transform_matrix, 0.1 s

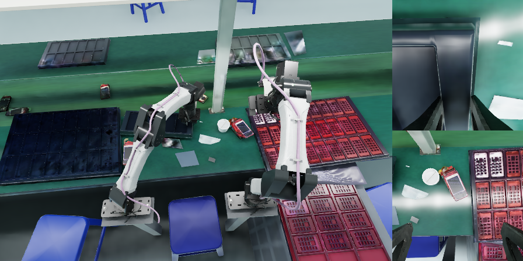R 271 -298 316, 46 2 -89, 3 -100 -1, 90. L 394 -18 53, -1 1 -100, -13 -99 -1, 26. Camera -197 -23 938, 53 -2 -85, -6 -100 -1
right matrix: 0.888 0.028 0.460 0.271 0.021 -1.000 0.019 -0.298 0.460 -0.007 -0.888 0.316; gripper: 0.090
left matrix: 0.992 -0.126 -0.006 0.394 -0.126 -0.992 0.006 -0.018 -0.006 -0.005 -1.000 0.053; gripper: 0.026

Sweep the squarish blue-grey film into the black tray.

left matrix: 0.989 -0.148 -0.009 0.391 -0.148 -0.989 0.002 -0.020 -0.009 -0.001 -1.000 0.064; gripper: 0.000
